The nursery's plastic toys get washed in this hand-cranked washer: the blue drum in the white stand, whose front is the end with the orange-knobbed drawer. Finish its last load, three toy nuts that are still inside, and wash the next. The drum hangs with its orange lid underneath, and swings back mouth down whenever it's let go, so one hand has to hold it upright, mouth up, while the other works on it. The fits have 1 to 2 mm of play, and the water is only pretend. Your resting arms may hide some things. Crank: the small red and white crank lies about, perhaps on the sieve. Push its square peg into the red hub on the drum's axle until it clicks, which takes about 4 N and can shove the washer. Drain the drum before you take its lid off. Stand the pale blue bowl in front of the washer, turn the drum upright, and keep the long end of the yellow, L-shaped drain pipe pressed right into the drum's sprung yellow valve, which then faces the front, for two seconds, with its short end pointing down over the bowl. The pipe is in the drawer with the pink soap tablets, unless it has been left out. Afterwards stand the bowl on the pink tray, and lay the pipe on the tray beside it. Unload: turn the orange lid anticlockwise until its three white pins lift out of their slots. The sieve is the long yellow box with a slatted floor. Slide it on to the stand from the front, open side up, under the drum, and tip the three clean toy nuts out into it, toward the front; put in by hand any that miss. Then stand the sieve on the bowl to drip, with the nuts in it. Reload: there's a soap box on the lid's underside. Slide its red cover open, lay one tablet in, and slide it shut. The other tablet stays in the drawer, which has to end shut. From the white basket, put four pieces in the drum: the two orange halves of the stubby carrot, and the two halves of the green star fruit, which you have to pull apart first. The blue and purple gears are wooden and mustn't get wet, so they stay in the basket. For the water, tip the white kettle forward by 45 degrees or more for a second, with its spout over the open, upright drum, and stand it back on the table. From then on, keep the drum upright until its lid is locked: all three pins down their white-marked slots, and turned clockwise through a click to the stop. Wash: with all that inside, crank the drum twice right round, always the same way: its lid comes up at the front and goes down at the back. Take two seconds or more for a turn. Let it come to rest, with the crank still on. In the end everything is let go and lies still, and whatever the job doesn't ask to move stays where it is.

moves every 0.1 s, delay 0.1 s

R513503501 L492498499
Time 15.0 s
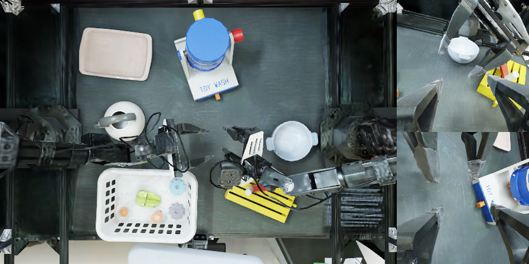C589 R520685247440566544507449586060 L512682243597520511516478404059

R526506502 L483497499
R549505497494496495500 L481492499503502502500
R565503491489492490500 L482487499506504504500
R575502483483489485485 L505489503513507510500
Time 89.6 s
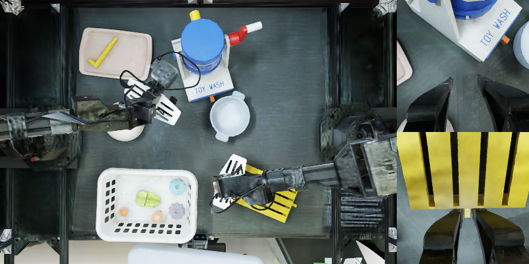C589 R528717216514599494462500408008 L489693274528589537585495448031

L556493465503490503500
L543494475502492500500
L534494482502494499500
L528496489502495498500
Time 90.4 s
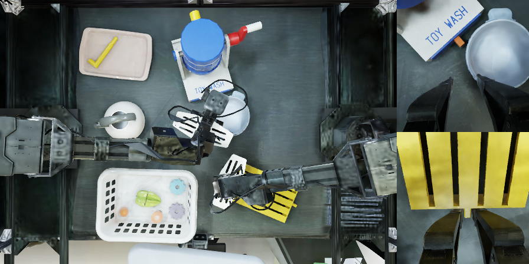C589 R528717216515599494462500408008 L510699262516589542592502462031

L507493503
L506489503501499497500
L506488502501499497500
L506489502501500497500
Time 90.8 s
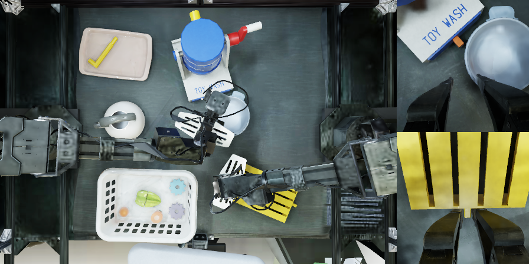C589 R528717216515599494462500408008 L511700263516589543593501462031

L504492502
L503493501
L502493501
L500496501
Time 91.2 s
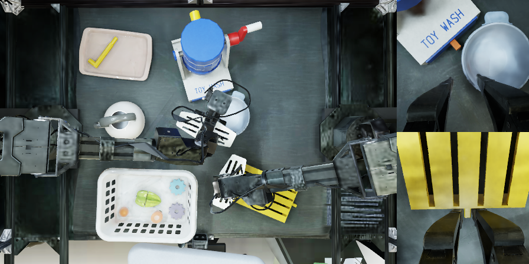C589 R528717216515599494462500408008 L512699263517588543593501462031

L500496501
L500497500
L500497500
hold
hold
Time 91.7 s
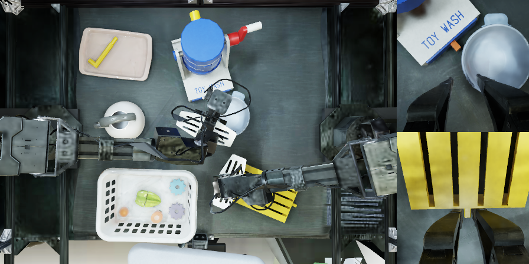C589 R528717216515599494462500408008 L512698263518588543593500462031

hold
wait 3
L502513506
L505524512
L506534517
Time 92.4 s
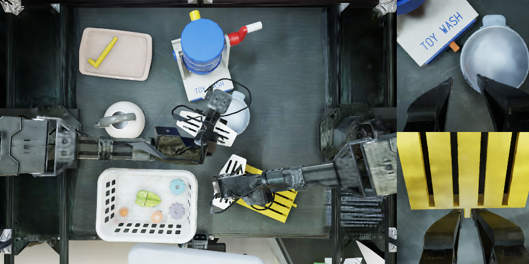C589 R528717216515599494462500408008 L514699264520588543592498462031

L504541516
L500535512500500503500
L498527507500500503500
L496519503501500503500
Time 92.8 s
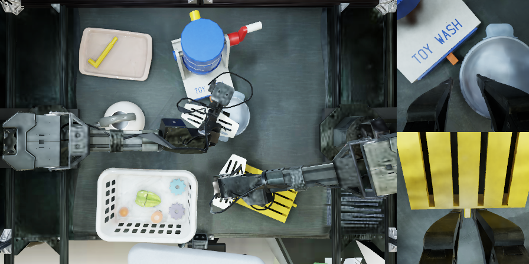C589 R528717216515599494462500408008 L516706269520588543593497462031

L496515501
L495513500500500503500
L495512499500500503500
L494511498500500503469
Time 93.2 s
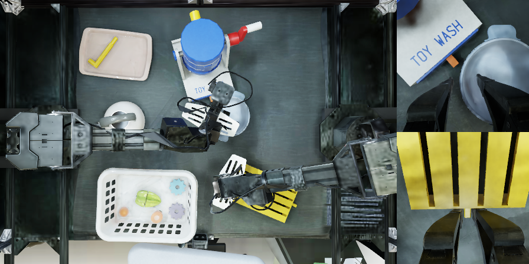C589 R528717216515599494462500408008 L516707270520588544593497463031

L495510498500500503469
L496509498500500503482
L496509499500500503495
L496509499500500503495
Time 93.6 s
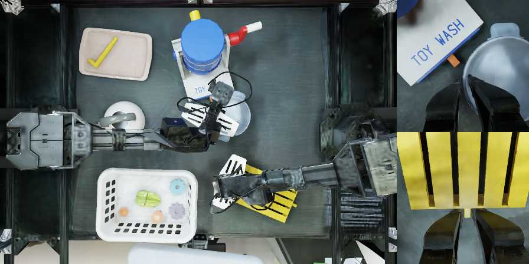C589 R528717216515599494462500408008 L516708270519588544593498463006

L496509499500500502495
L497508498
L497508499
L498507498
L497508498
L497507499
L497507498
L497507499
L497507499
L497507499
L497507499
L497507498
L498507499
L497507499
L497507499
L497507499
L497507499
L497507499
R501492500 L497499499
R500482500 L496491499
R499462501 L494479498
R497444499 L492471496499499501495
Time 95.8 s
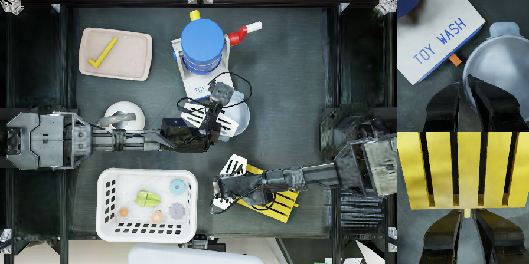C589 R528713216516599495462501407008 L514707269516588544593501463006

R496438499498504509492 L483461492500496498495
R496439499496508517492 L475455489500494496495
R497446501493513527492 L459449483500490496495
R499453502490516533492 L447447480500487497495
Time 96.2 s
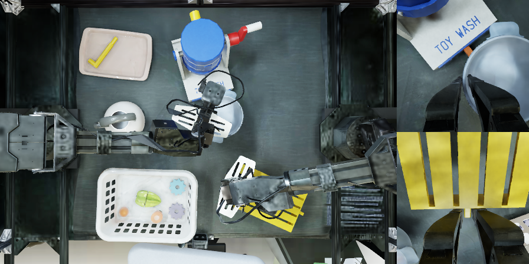C589 R527693216499599490456490411008 L505696267512589545596501471006

R499459504488519535492 L435449489501482497495
R500462507486520536492 L429454499501479497495
R502468515485522534492 L426464519501474498495
R503473522484523533492 L426473533501470499495
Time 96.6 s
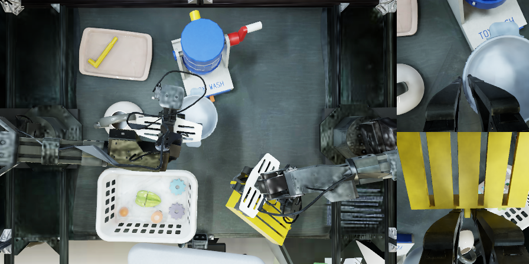C589 R528679218454587480448455427008 L481681264503588548600499496006

R505479529482524532492 L429487545502465499495
R507483532482524531492 L430496552502462499495
R508484535481525531492 L436511555502460499495
R508484536480524531492 L440521557502458500495
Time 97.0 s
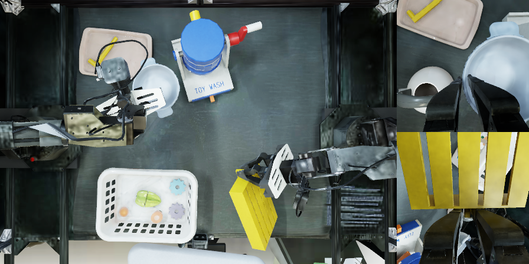C589 R530671229420558482455423455008 L457679281482587546591497541006

R509483539480523532492 L450535553502460501495
R511481541480522532492 L458543548502462501495
R512481542482520530492 L473543532501473501495
R512481543483519528492 L484539518500482501495
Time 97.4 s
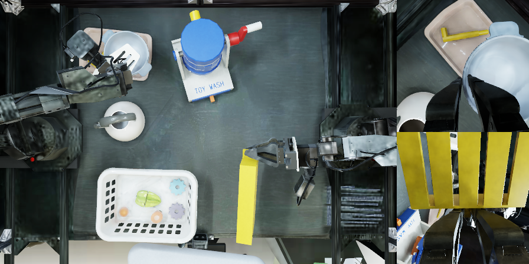C589 R533664242402520496480403486008 L442691297463586535562495578006

R510486534488514521492 L494532506500492501495
R507491526492510514492 L497528502500497502495
R504498513495505506492 L497526501
R501502507497503502492 L497525501
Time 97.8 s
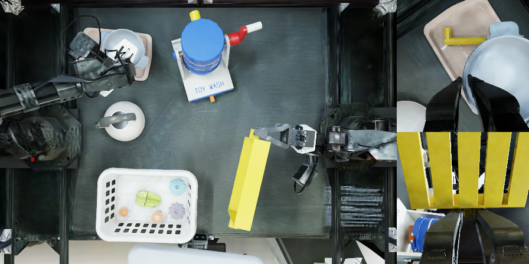C589 R536659252400500508500400498008 L441701299461586533557495582006

R500505503 L497521501
R500505502 L497517500
R500505501 L497510500
R499504501 L497506500
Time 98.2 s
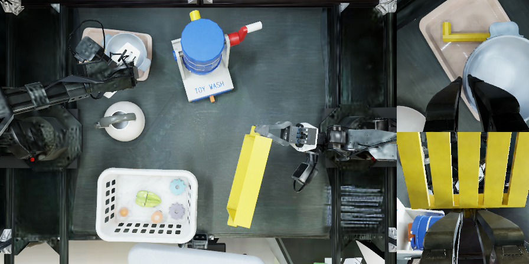C589 R536659252400500509500400498008 L441706299461586533557495582006

R500503501 L497503501
R500503500 L497503500
L497502500
L497502500
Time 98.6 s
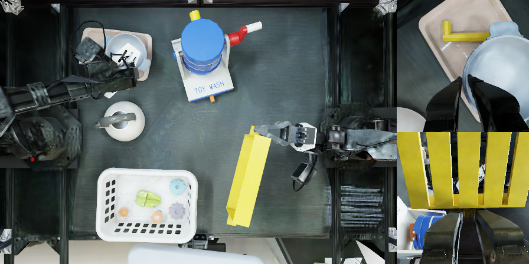C589 R536660253400500509500400500008 L441707299460586533557495582006

hold
hold
hold
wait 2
L500500500500500500522
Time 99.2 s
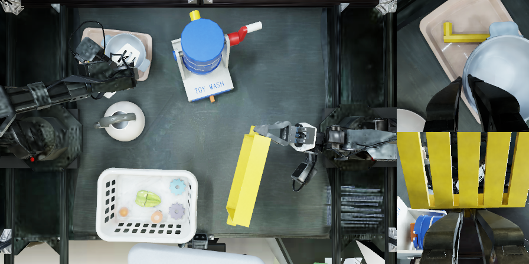C589 R536660253400500509500400500008 L440707299460586533557495582006

L500499500500500499522
L501499501500501499516
hold
L500487500
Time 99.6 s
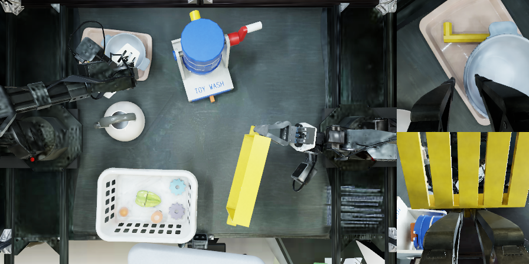C589 R536660253400500509500400500008 L440707299460586533557495582026

L500475500
L502459500500508494500
L507447501501516487500
L512443498503525481500
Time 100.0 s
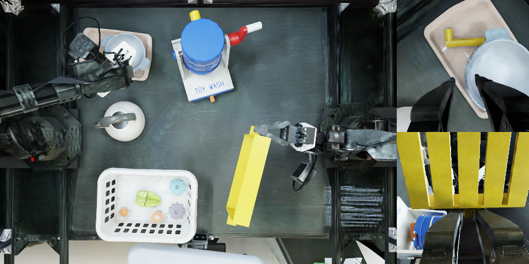C589 R536660253400500509500400500008 L441696299468588536564492576026

L512446495505531478500
L516452491508535480500
L520456489510536482500
L524460486512538485500
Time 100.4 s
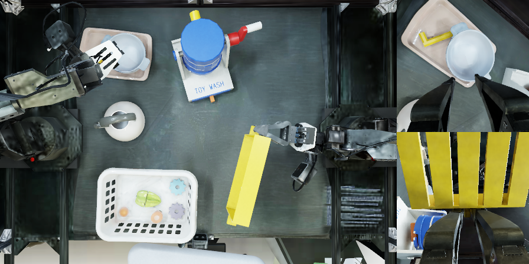C589 R536660253400500509500400500008 L445678297506587549584469544026

L527462484514538488500
L529465482516538490500
L531466481518538492500
L532467481520537493500
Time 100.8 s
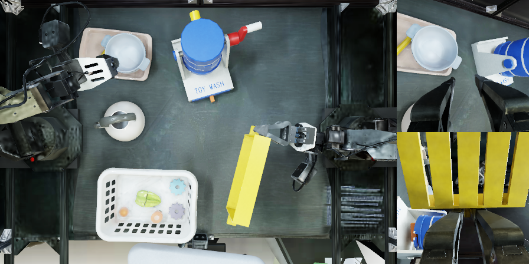C589 R536660253400500509500400500008 L453665292540574553589455496026

L531468480522536494500
L532471477524536495500
L532473475525535495500
L532476472526534496500
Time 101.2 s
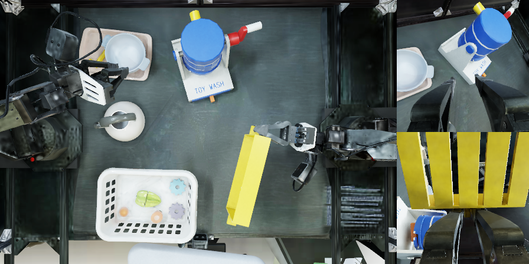C589 R536660253400500509500400500008 L463655286566557549574460447026

L533478470527533496500
L533482467528532497500
L532485465528531498500
L531489462529531498500
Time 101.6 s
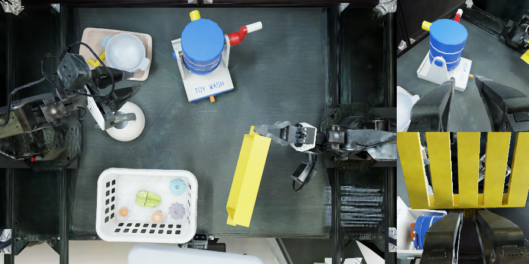C589 R536660253400500509500400500008 L473648276584540536545484412026

L531492461529530498500
L531495459530529497500
L531498457530528497500
L530499456531527495500
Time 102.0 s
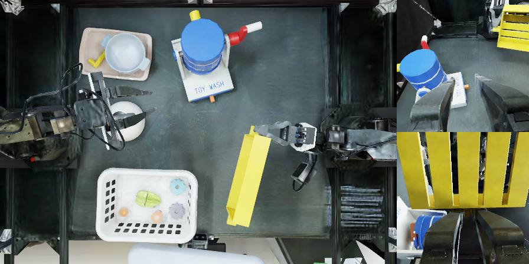C589 R536660253400500509500400500008 L482646264594529518512520403026

L529500454532527493500
L528502452532526491500
L527504450530525490500
L526506448528523488500
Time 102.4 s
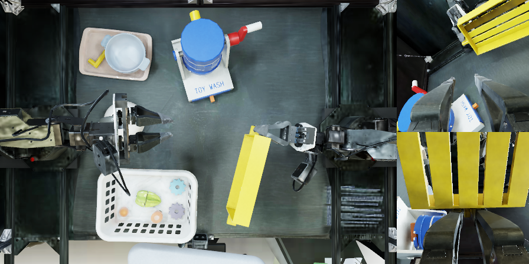C589 R536660253400500509500400500008 L492647249598519496485560421026

L524507448529523487500
L521512444529522486500
L519516443529522485500
L517519438528522483500
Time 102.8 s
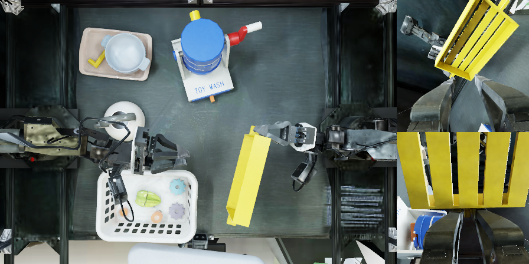C589 R536660253400500509500400500008 L499652231596511475479588458026

L516523436528521482500
L520518439524518480500
L526512442520516479500
L526504460511510485500
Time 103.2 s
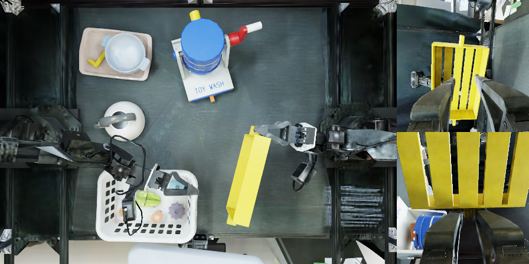C589 R536660253400500509500400500008 L506662210589505455493600497026

L524497475503505491500
L516491487499501495500
L509491493498500497500
L504489496497500497500
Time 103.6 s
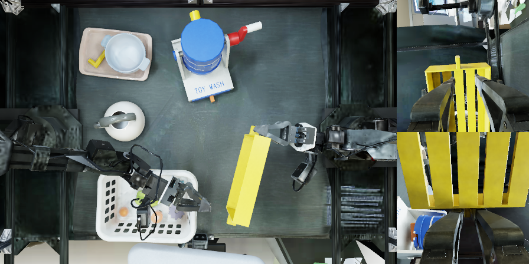C589 R536660253400500509500400500008 L511663205587502451498600502026

L503491497498500498500
L503491497498500498500
L503491497498500498500
L503493497
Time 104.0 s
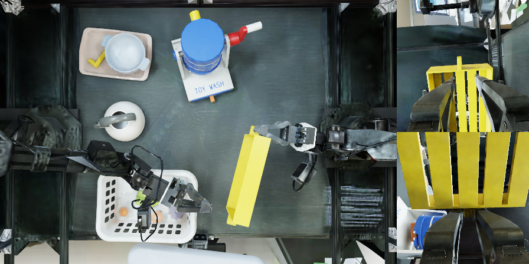C589 R536660253400500509500400500008 L512662205587501451499600501026

L502495499
L501497499
hold
hold
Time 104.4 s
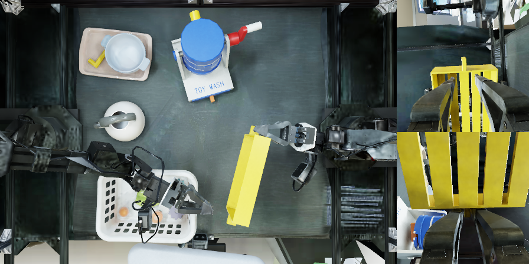C589 R536660253400500509500400500008 L512661204587500451500600500026

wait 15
L507501496
L515500491
L525501485501499501500
L531502482
L526503483
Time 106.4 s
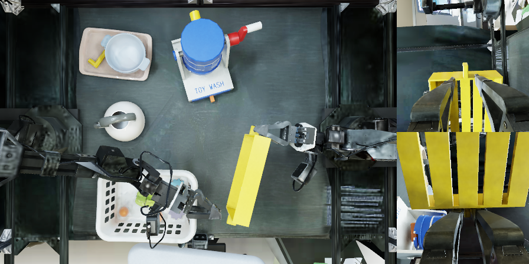C589 R536660253400500509500400500008 L519661200587500452499600500026

L520501488
L513499493
L508499497
L504499499
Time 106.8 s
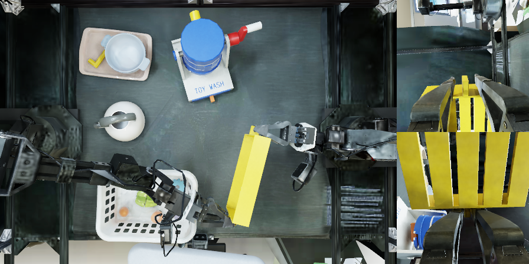C589 R536660253400500509500400500008 L525662197588501452499600500026

L502500500
hold
L500500501
L499499501502500500474
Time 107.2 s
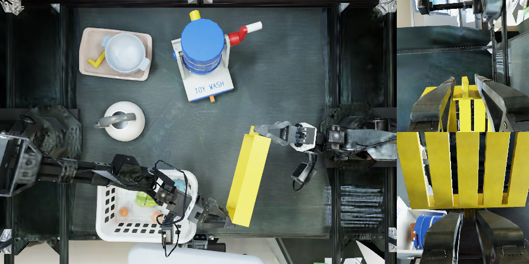C589 R536660253400500509500400500008 L525662196588501452499600500026

L499499501501499500474
L499497501501499500487
L499497501500500499493
L498497501500500500493
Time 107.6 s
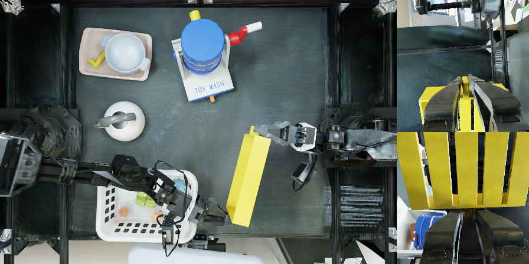C589 R536660253400500509500400500008 L525662196588502452498600502008

L499496501500500500493
L499496501
L499496500
L499496500
L498497500
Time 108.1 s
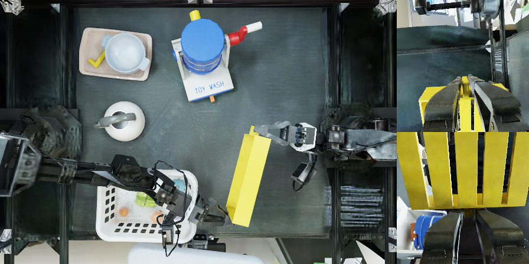C589 R536660253400500509500400500008 L525662196588503452498600502008

L499498501
L499497500
L499498501
hold
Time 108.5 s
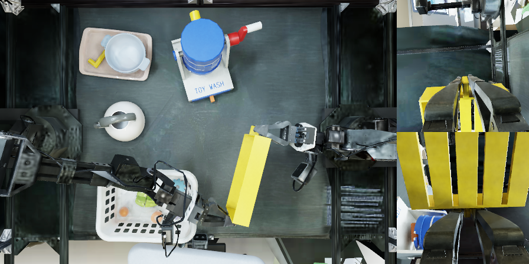C589 R536660253400500509500400500008 L525662197588502452498600501008

hold
hold
R500500500500500500525
R500500500500500500525
R500501500500500500519
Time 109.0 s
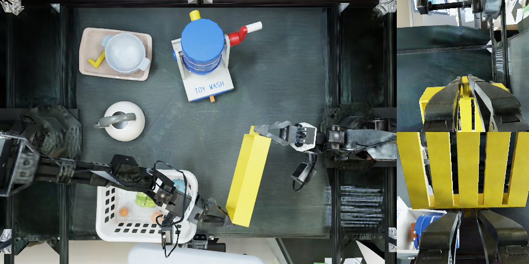C589 R536660253400500509500400500029 L525661197588502452499600501008

hold
R506500509 L501502501
R512500518
R524498536499507499500
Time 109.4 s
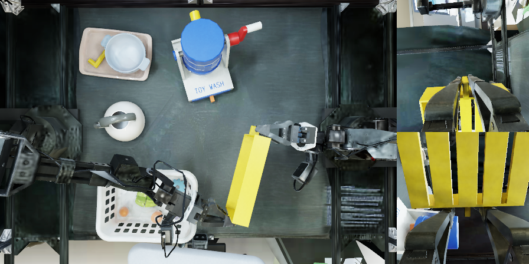C589 R537660255400499508501400500032 L525661197588502452499600501008

R532498545499514496500
R542488549494521496500 L503506503501498504493
R548481550488526496500 L505510508503495508493
R545483552480527492500 L509518516505490518493
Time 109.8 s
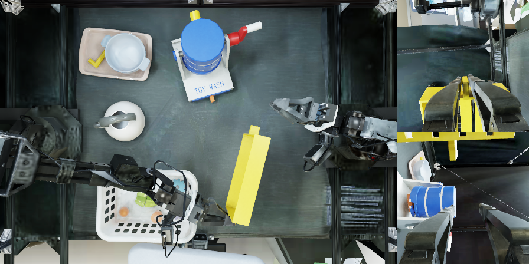C589 R551655272405504531498400505032 L525664198589507454493600503008

R537486553474526489500 L513521524506486525493
R527490555469524487505 L514523527505483532493
R519494553466520488505 L514524527503482535493
R509499551461513492500 L512525526501483537493
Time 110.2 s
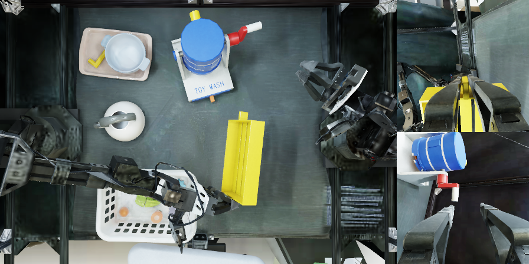C589 R561652291421533552487408538036 L529674207586543473457590504008

R502503550457510496500 L510527525500484539493
R493506547457503501500 L509535526498485541493
R487509543458497504500 L509536529497486541493
R480511538460491510500 L507534531495487540493
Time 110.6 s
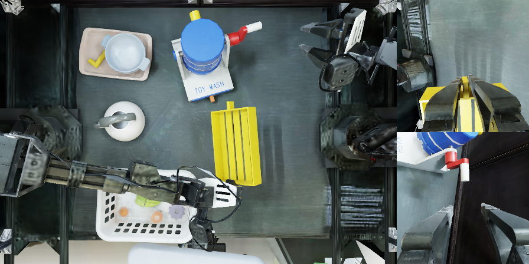C589 R560656308427560532485439578036 L531685215560579485420559492008

R475512535462487514500 L504534532493488539493
R471512525468485516500 L501524531493490531493
R469512516473484515500 L498517529494492524493
R473507506484488511500 L495508524495495518493
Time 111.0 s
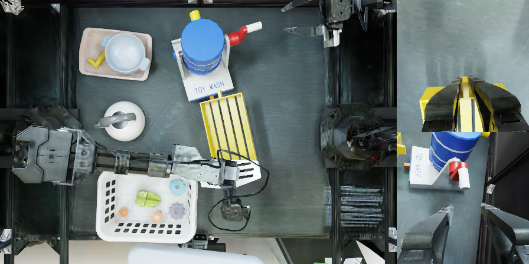C589 R551663319417556495477474594036 L531696226526595483405522477008

R478504501492493507500 L492503522495496516493
R485497498498497505500 L492503520495497514493
R491494497500498503500 L492506520495497513493
R496492499501499503500 L496512513497498508493
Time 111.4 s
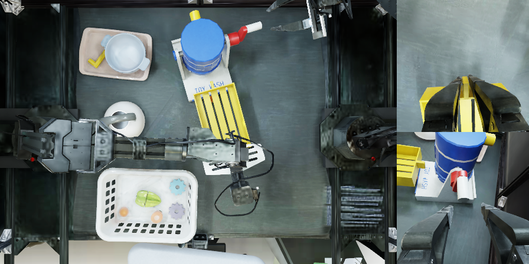C589 R547666319415551486473480594036 L528698232509597478404503472008

R497492499 L499514507499499504493
R497492498 L502509501
R497493498 L501504499
R498493498
